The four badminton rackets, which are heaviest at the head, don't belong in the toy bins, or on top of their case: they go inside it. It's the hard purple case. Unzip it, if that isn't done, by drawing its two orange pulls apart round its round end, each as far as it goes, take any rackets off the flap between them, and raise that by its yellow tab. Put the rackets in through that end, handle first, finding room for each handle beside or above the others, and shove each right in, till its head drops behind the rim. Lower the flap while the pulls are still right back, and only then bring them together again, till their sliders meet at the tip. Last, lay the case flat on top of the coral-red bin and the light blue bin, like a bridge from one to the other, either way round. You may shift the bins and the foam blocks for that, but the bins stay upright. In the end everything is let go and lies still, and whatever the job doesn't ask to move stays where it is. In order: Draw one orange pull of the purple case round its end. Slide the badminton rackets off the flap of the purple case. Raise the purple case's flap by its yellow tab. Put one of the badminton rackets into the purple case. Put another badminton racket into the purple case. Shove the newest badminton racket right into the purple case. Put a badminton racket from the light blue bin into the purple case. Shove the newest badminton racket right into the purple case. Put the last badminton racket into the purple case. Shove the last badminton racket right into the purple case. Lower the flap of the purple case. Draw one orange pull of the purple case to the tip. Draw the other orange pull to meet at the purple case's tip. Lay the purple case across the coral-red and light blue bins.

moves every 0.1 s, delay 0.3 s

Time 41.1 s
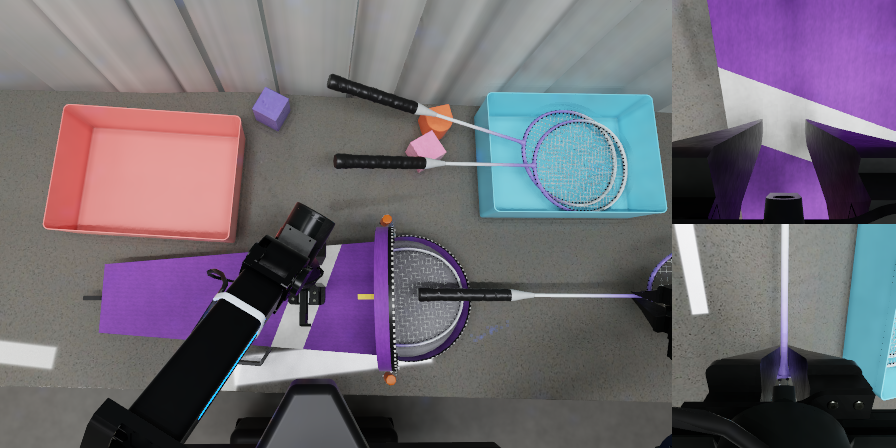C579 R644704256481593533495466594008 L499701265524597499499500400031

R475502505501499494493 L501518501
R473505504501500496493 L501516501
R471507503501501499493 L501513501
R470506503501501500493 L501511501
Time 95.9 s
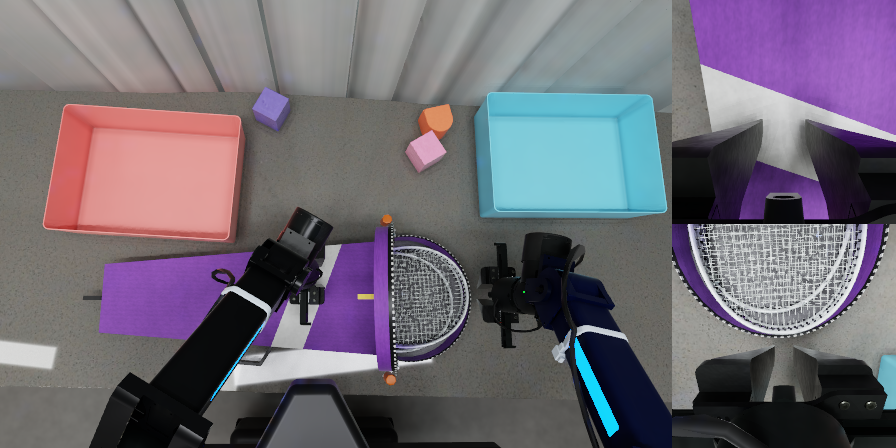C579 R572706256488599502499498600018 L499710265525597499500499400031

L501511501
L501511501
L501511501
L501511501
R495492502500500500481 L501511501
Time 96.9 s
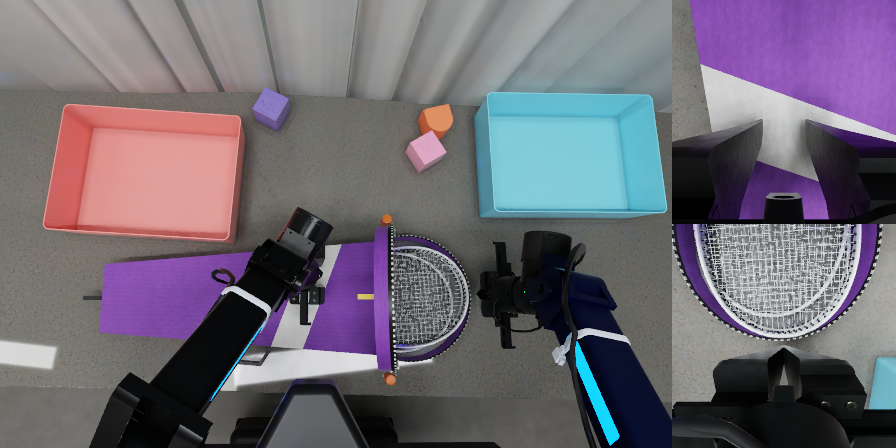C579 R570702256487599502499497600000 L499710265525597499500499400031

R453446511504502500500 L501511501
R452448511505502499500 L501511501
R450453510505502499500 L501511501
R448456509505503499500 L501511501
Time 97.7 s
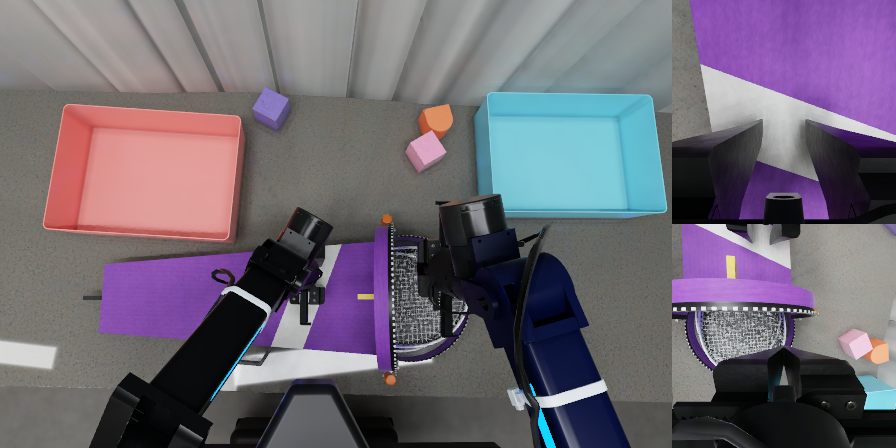C579 R530659267485597520497479598000 L499710265525597499500499400031

R476525502 L501511501
R490534503 L501511501
R511532504 L501511501
R523524504 L501511501
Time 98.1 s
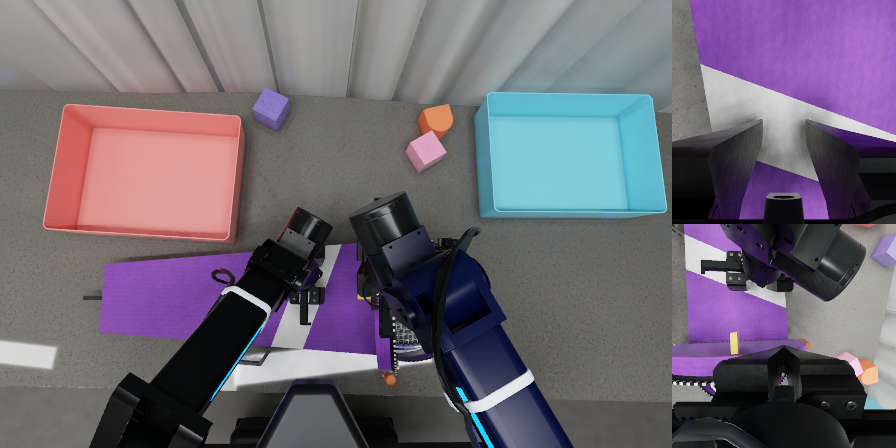C579 R514660267486597520498479598000 L499710265525597499500499400031

R542509504 L501511501
R553502502 L501511501
R562506501 L501511501
R560512500 L501511501
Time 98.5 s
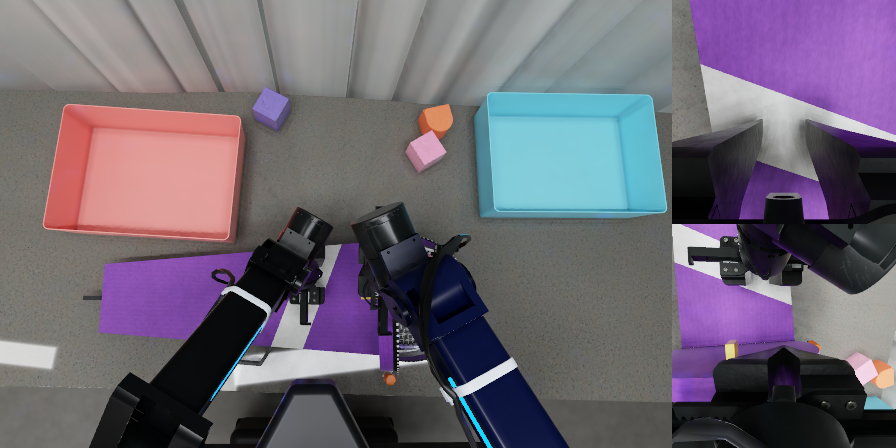C579 R519671267486597520500479598000 L499710265525597499500499400031

R556523500501497498500 L501511501
R553529501501497498500 L501511501
R547538502 L501511501
R543544503 L501511501
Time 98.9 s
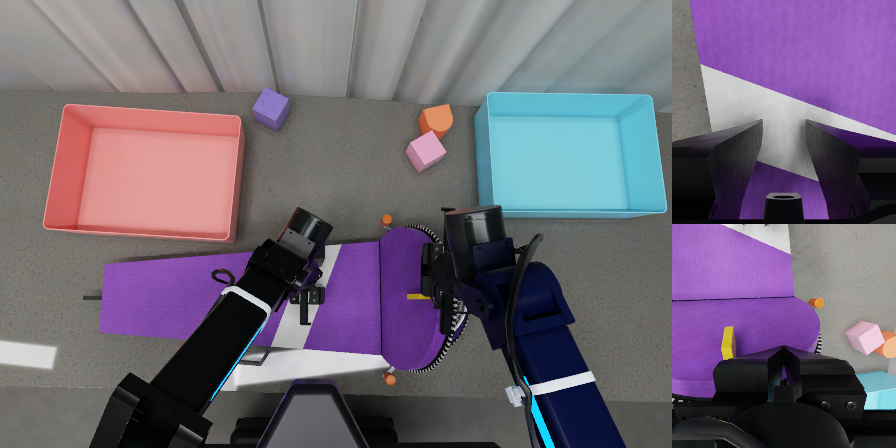C579 R542674267487597521502479598000 L499710265525597499500499400031

R534550503 L501511501
R527551504 L501511501
R516544505 L501511501
R509536505 L501511501
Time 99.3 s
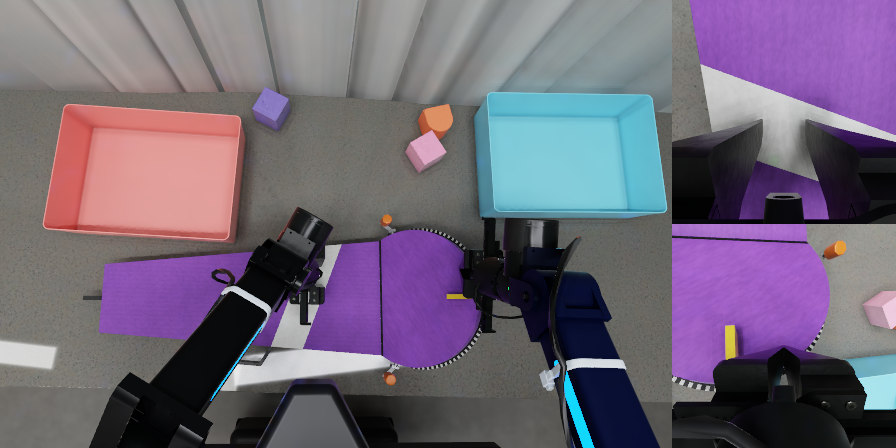C579 R562691267487597520501480598000 L499710265525597499500499400031

R504529504 L501511501
R503526503 L501511501
R502515503 L501511501
R502506502 L501511501
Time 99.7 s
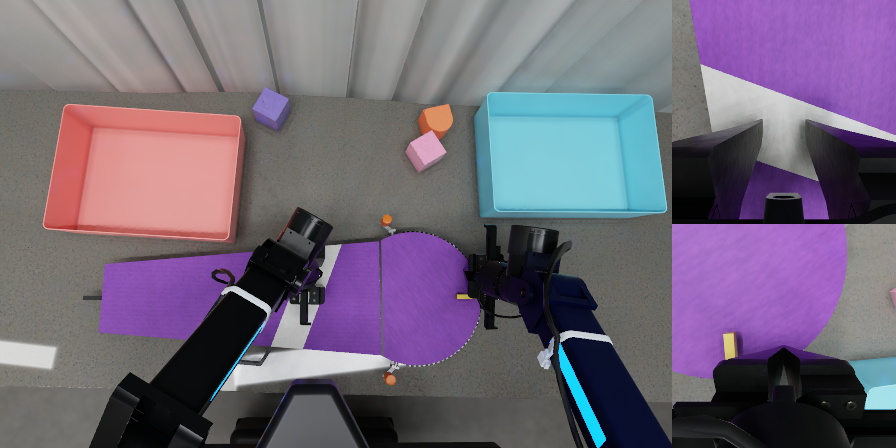C579 R566706267487597520499479598000 L499710265525597499500499400031

R498487503 L501511501
R495472504 L501511501
R481468514498500498540 L501511501
R468475522494500497540 L501511501
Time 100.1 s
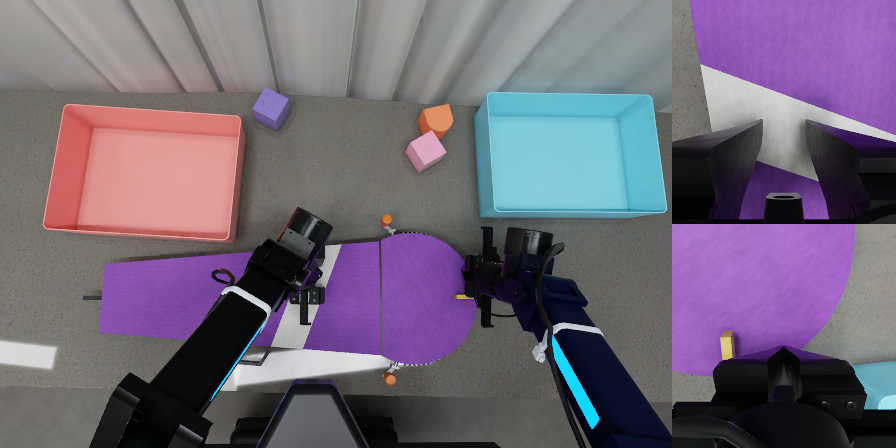C579 R567708267487597520499479598000 L499710265525597499500499400031

R452489528490501495531 L501511501
R445498532488502494511 L501511501
R442502532488503493500 L501511501
R444503530488504492500 L501511501
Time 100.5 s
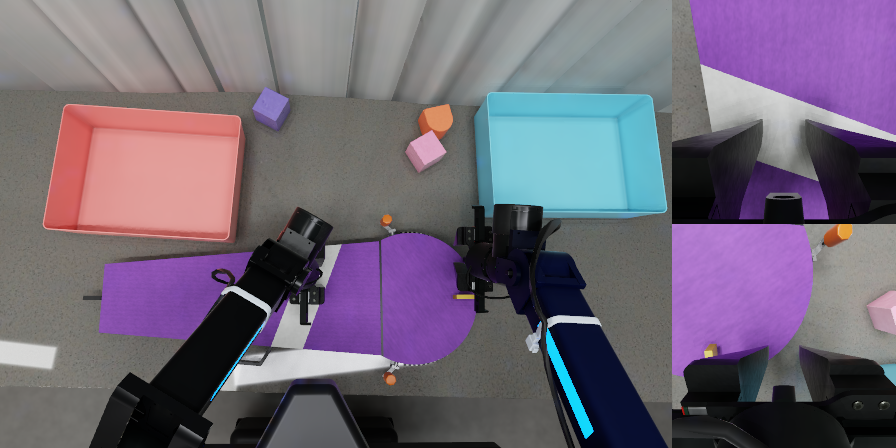C579 R555697277489598517497483598040 L499710265525597499500499400031

R461504520490504492500 L501511501
R475505509491503493500 L501511501
R493504502494503495500 L501511501
R501504498497502497500 L501511501
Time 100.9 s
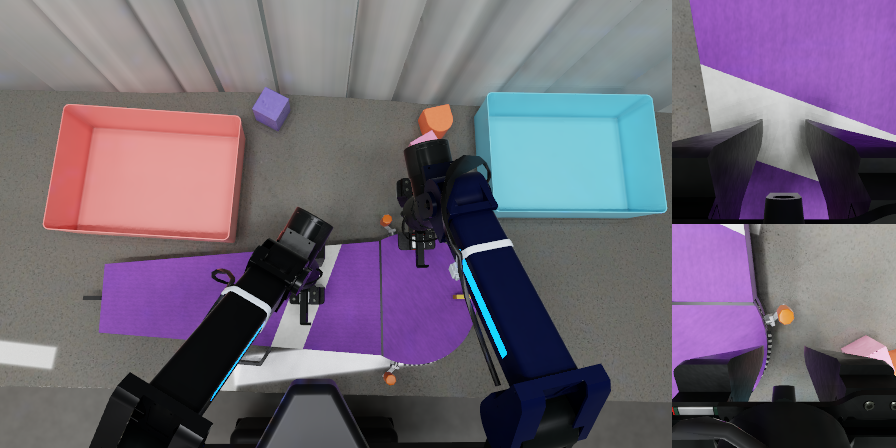C579 R534696290495600507497492600041 L499710265525597499500499400031

R503504497 L501511501
R502504499 L501511501
R502504499 L501511501
R502504499 L501511501
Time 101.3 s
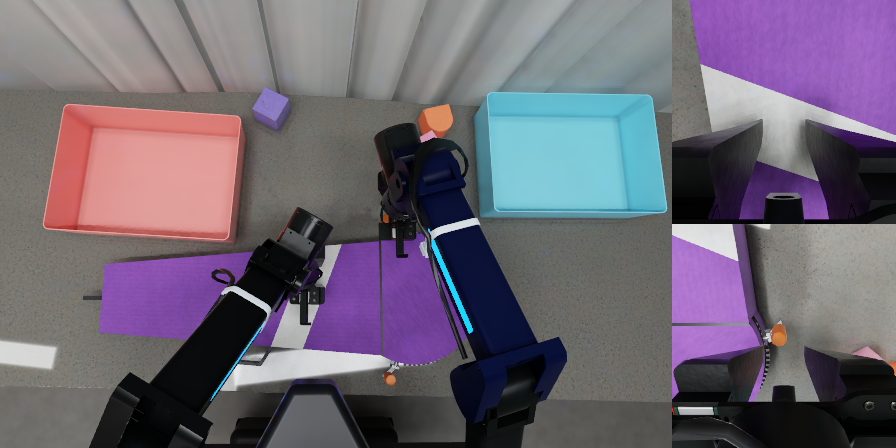C579 R530697292499600502499498600041 L499710265525597499500499400031

R502503499 L501511501
R501503499 L501511501
R500502500 L501511501
L501511501
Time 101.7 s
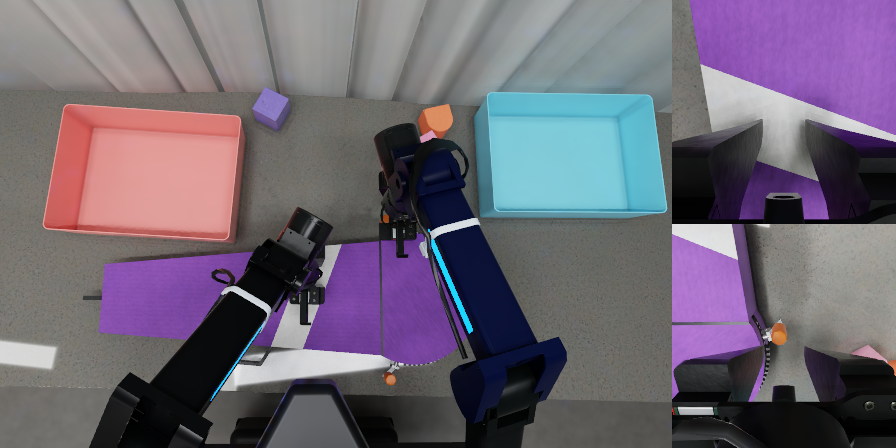C579 R530697292500600502499498600041 L499710265525597499500499400031

L501511501
L501511501
L501511501
R500503500 L501511501
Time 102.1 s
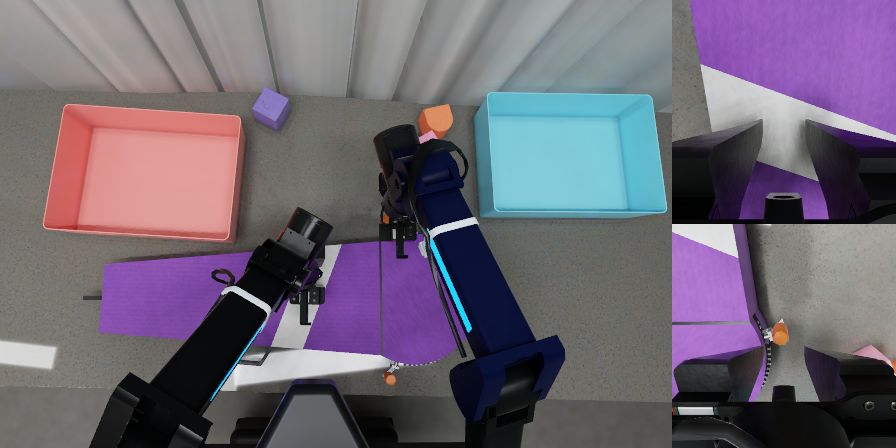C579 R530698291500600501499499600041 L499710265525597499500499400031

R500507500 L501511501
R500517500 L501511501
R500524500 L501511501
R500525500 L501511501
R500521501 L501511501
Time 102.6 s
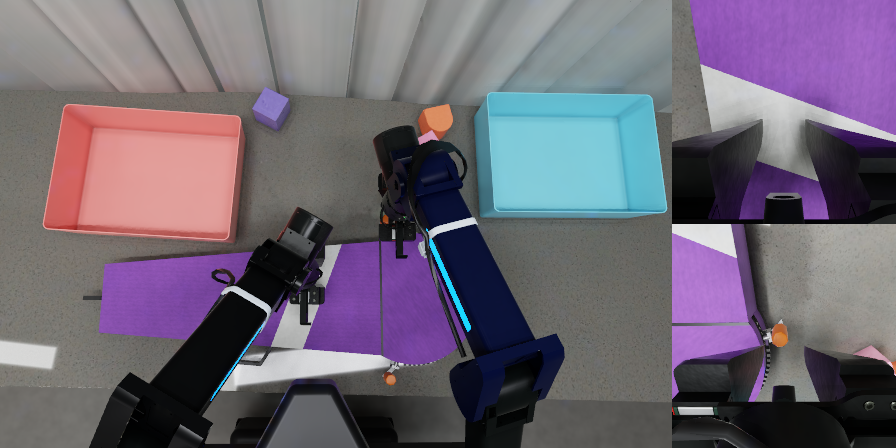C579 R530699291500600501499499600041 L499710265525597499500499400031

R501511502501500500460 L501511501
R501504501500499500460 L501511501
R501501501500499500473 L501511501
R502501503501500500482 L501511501
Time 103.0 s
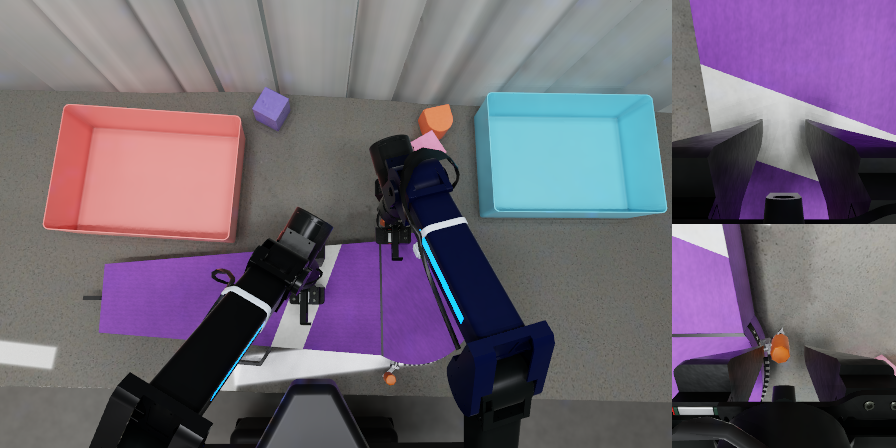C579 R530708291500600501499499600027 L499710265525597499500499400031

R512501505501500500482 L501511501
R522502508502500500482 L501511501
R537502508 L501511501
R547502508 L501511501
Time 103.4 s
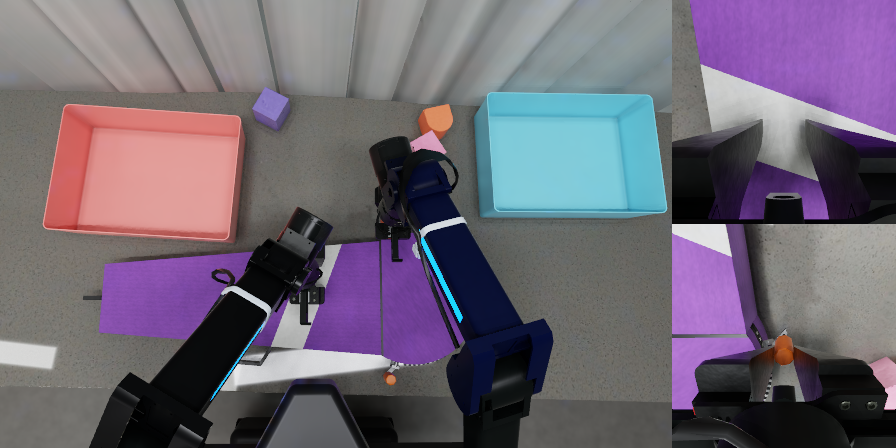C579 R530708290501600500498500600019 L499710265525597499500499400031

R551502503 L501511501
R550502498500500497490 L501511501
R549502492500499497490 L501511501
R548502487500499497490 L501511501
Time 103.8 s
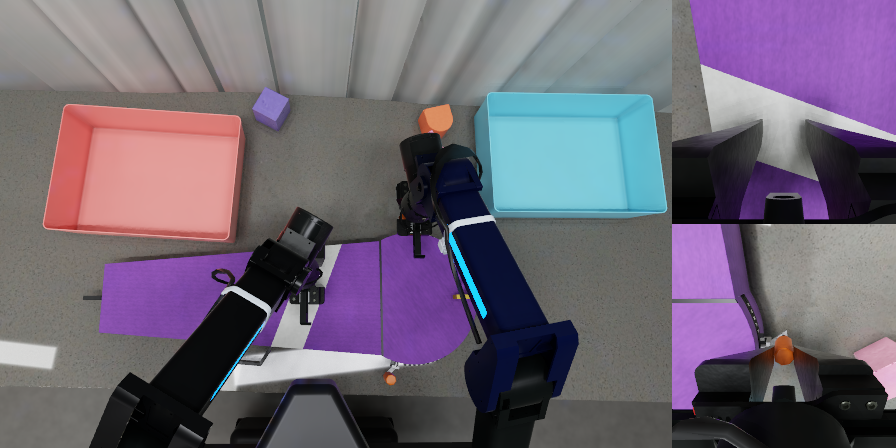C579 R541708292498600501499499600019 L499710265525597499500499400031

R547502481500499497490 L501511501
R545502477500500497490 L501511501
R540502473500499497490 L501511501
R536502470499499497490 L501511501
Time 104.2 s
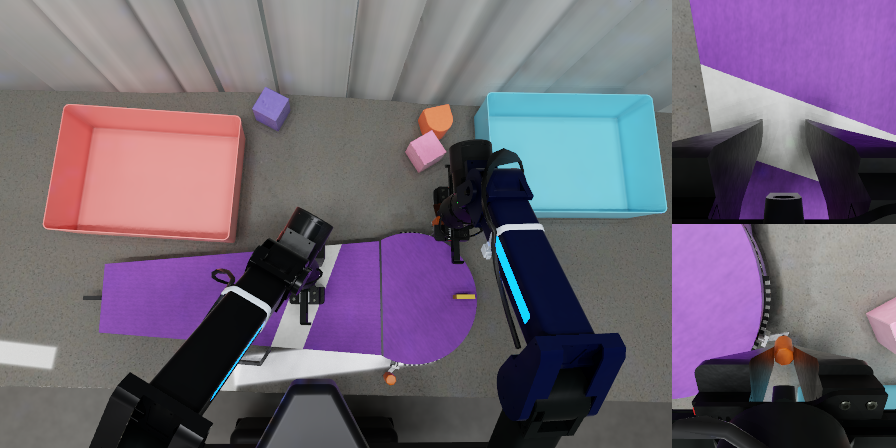C579 R557708289498600501500499600019 L499710265525597499500499400031

R531502466499499497490 L501511501
R529503462499499497490 L501511501
R524503460499499497490 L501511501
R519503459499498497490 L501511501
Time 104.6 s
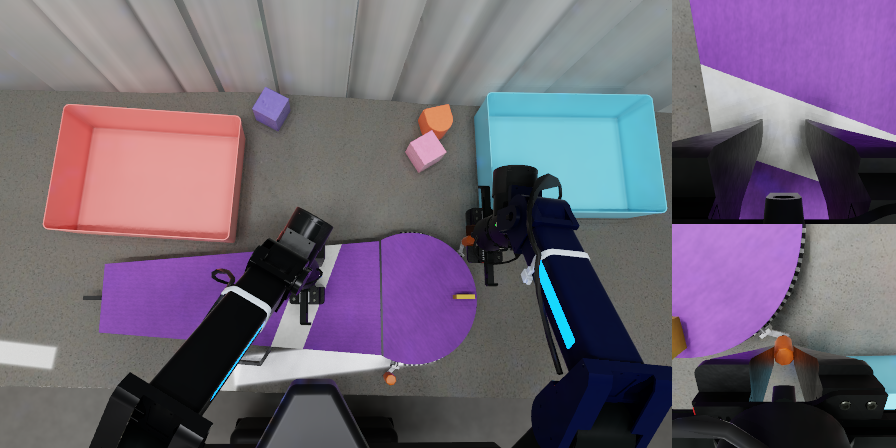C579 R572708278499600502500498600019 L499710265525597499500499400031

R513503463 L501511501
R509502468 L501511501
R505502478 L501511501
R503502486 L501511501
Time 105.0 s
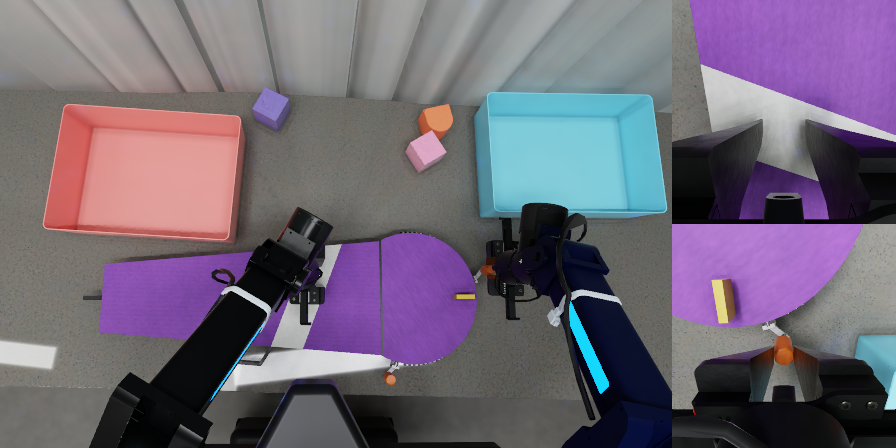C579 R579708264500600502500498600019 L499710265525597499500499400031

R503502492498500499521 L501511501
R502502495497500499521 L501511501
R501494498497500499516 L501511501
R499485504 L500511501
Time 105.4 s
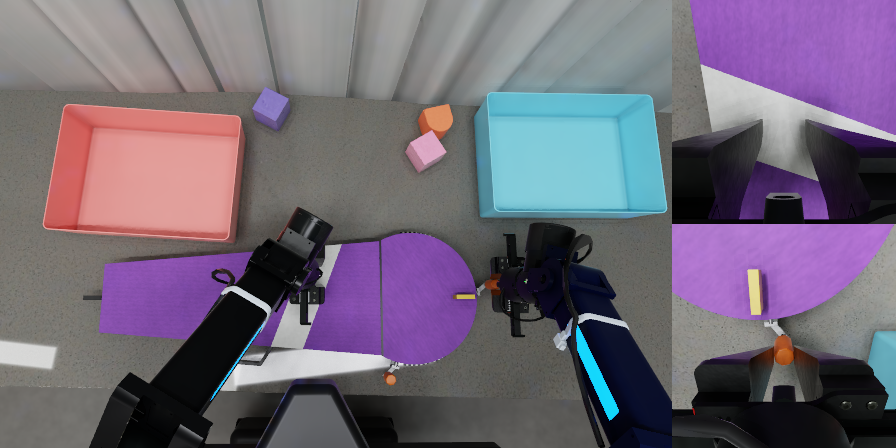C579 R580708260501600504499496600023 L499710265525597499500499400031

R490474499500496500500 L501511501
R481468491500492501500 L501511501
R462475475499484501500 L501511501
R449487461498477501500 L501511501
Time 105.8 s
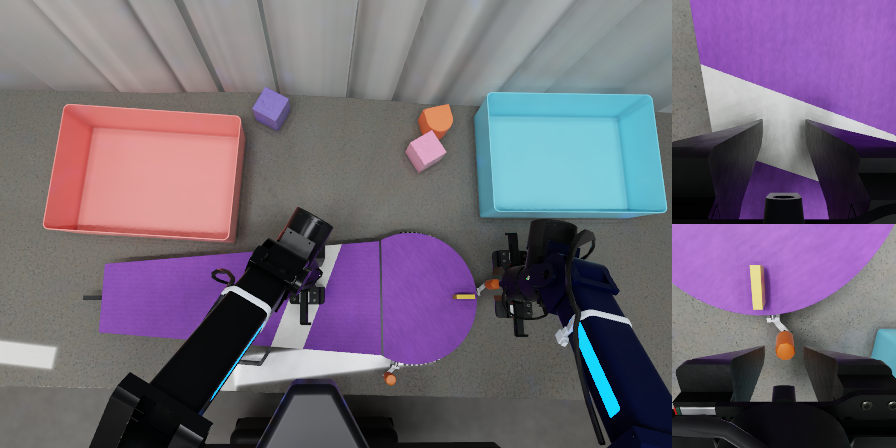C579 R580704260502600501498499600039 L499710265525597499500499400031

R441494452497472501500 L501511501
R442495452499472500500 L501511501
R443497453500470500500 L501511501
R444498453500469501500 L501511501
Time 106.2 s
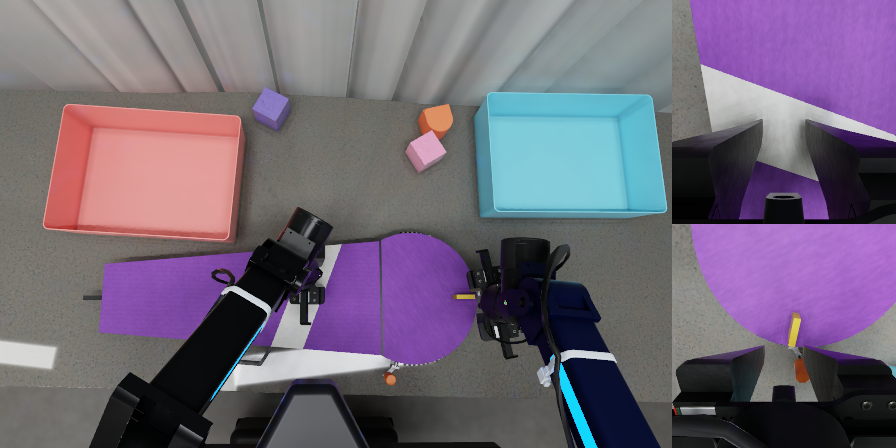C579 R563698247501600499472501596039 L499710265525597499500499400031

R448500455501468501500 L501511501
R451502457502467501500 L501511501
R464502468502475501500 L501511501
R476501480502482501500 L501511501
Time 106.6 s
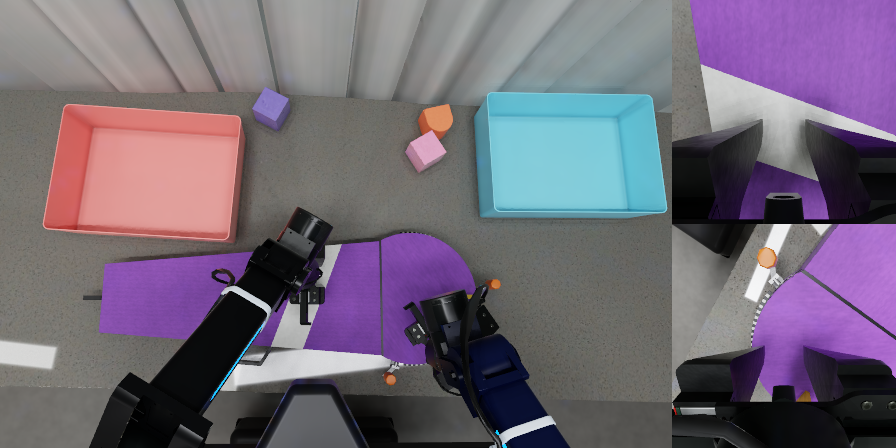C579 R541697229501600499436501576039 L499710265525597499500499400031

R489500491502492501500 L501511501
R496499497501497500500 L501511501
R500499500 L500511501
L500511501
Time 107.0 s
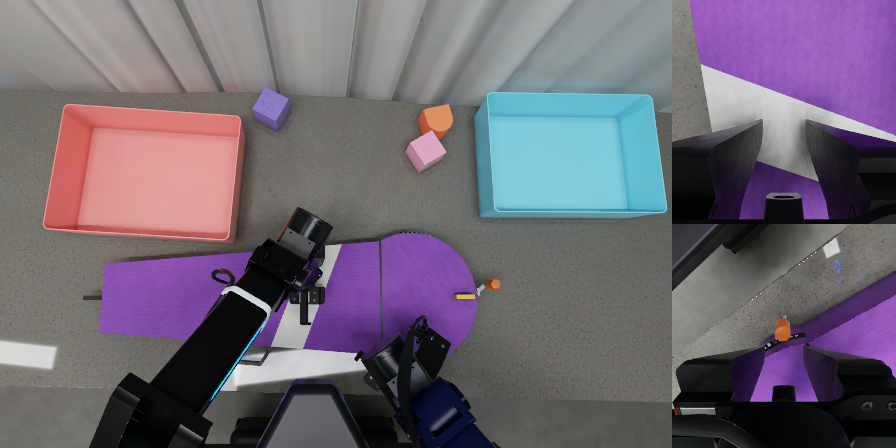C579 R531698219500600500418500557039 L499710265525597499500499400031

L501511501
L501511501
L501511501
L501511501
L501511501
L501511501
